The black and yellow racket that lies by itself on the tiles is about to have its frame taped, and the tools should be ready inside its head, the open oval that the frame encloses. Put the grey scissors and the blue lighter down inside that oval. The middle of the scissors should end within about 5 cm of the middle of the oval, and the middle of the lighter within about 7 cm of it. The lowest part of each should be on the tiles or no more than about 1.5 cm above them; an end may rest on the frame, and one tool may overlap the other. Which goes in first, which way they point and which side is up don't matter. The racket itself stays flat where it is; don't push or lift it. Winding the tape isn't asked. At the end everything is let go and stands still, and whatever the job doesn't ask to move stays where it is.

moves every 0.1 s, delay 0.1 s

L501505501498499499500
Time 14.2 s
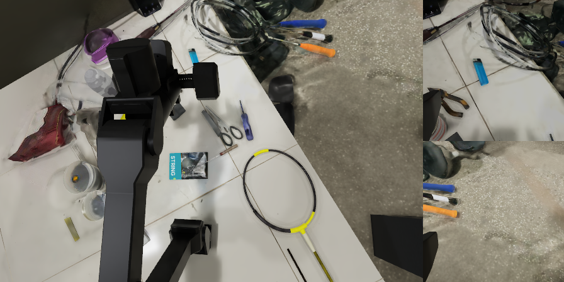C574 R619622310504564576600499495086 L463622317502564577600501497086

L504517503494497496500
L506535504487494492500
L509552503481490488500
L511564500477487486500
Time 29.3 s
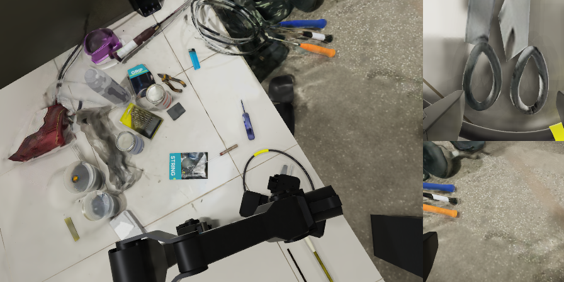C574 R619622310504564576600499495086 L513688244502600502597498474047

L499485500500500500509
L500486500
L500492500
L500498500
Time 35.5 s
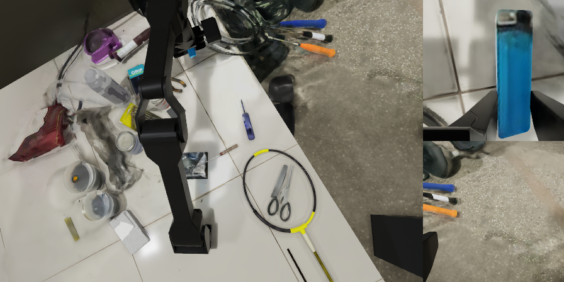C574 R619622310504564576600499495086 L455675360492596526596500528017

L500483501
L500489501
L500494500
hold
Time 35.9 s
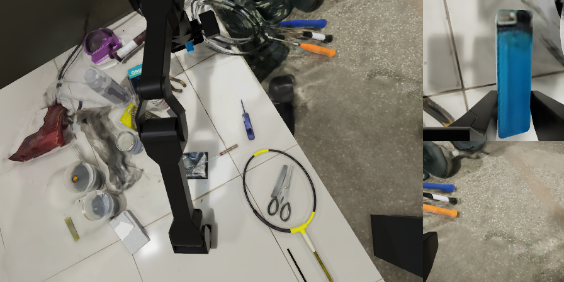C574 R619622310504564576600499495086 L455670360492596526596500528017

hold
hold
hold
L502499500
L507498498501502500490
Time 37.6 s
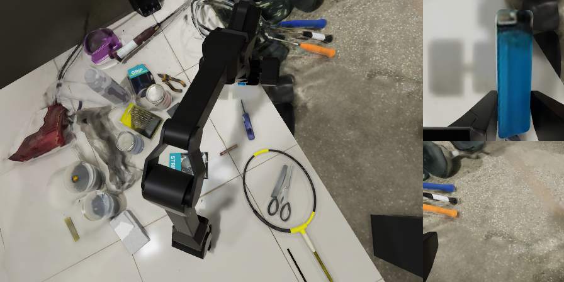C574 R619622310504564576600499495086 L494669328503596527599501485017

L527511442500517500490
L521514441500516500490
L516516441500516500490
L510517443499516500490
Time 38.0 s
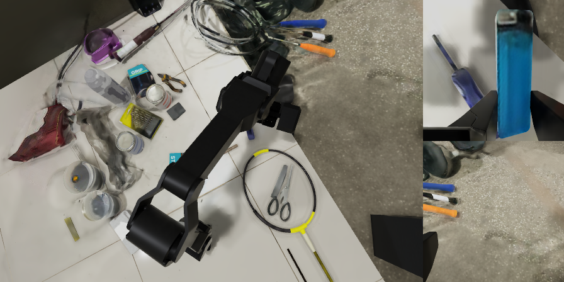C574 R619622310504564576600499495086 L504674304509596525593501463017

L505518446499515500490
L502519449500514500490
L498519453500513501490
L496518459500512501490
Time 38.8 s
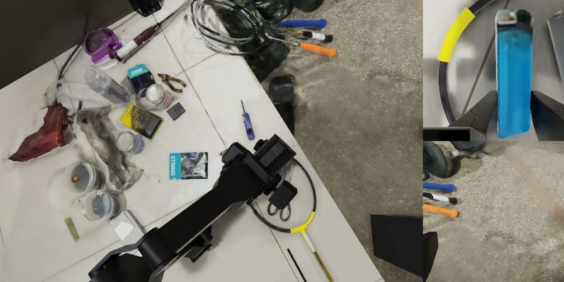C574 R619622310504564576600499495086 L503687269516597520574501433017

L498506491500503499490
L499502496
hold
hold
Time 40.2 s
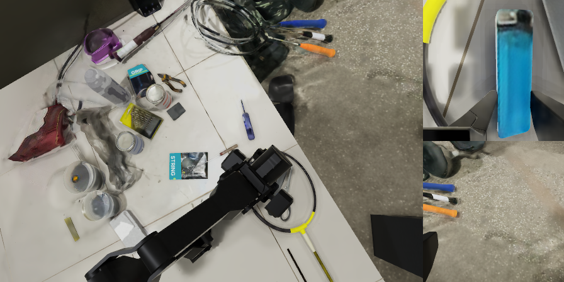C574 R619622310504564576600499495086 L502691266518596520572501431017

L499504500
L500504500
L500505499
L500504499
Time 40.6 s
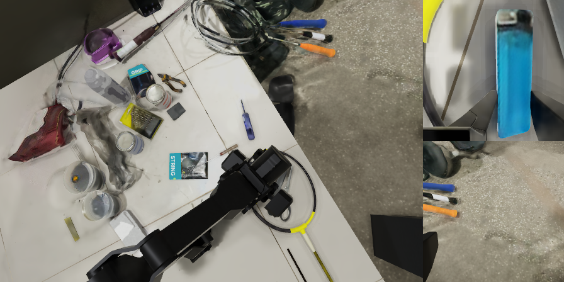C574 R619622310504564576600499495086 L502693266518596520572501431017

L499503500
L499502500500500501521
L500501499500500501521
L500500500500500500517
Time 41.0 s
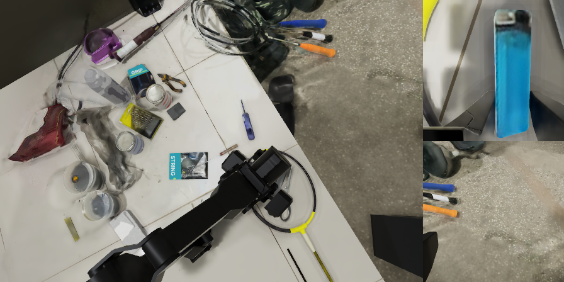C574 R619622310504564576600499495086 L502694266518596520572501430029

hold
hold
hold
hold
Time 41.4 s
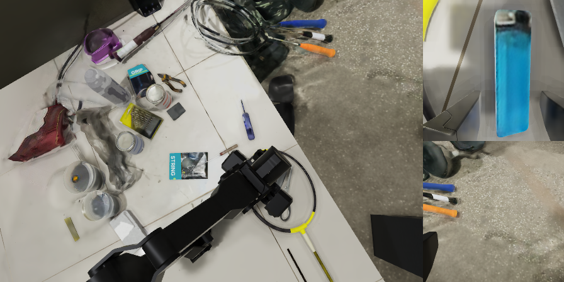C574 R619622310504564576600499495086 L502694266517596520572501431037

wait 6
L501497500
L504487501
L507474502
L508462502
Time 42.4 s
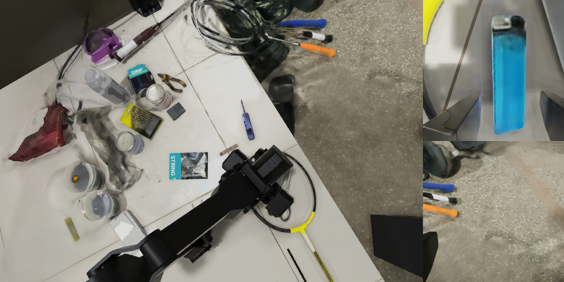C574 R619622310504564576600499495086 L504689266518597519572501430037

L507454499
L503450496
L499450494
L496454492
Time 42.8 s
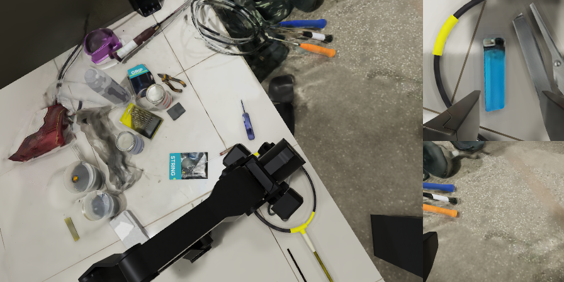C574 R619622310504564576600499495086 L505672265518596519572501430037

L494464492
L495478494
L498491498
hold
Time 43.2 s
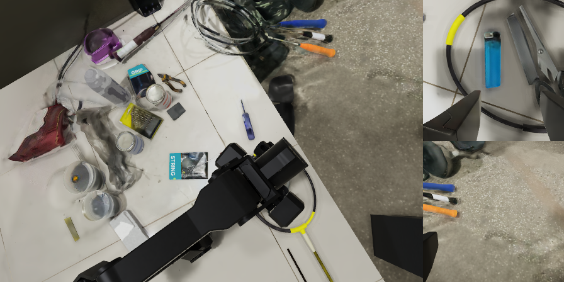C574 R619622310504564576600499495086 L504660263518597519572501430037

hold
hold
hold
hold
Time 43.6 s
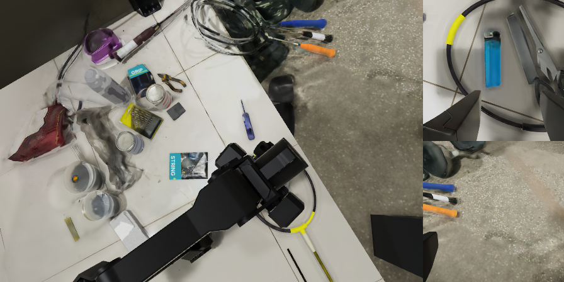C574 R619622310504564576600499495086 L504660263518597519572501430037

hold
hold
hold
hold
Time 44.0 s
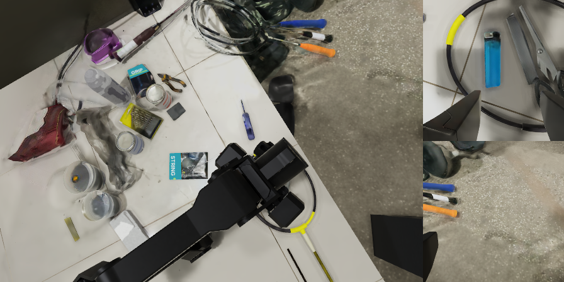C574 R619622310504564576600499495086 L504660263518596519572501430037

hold
hold
hold
hold
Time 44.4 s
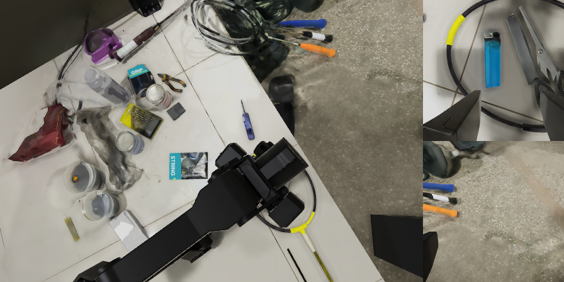C574 R619622310504564576600499495086 L504660263518596519572501430037

done
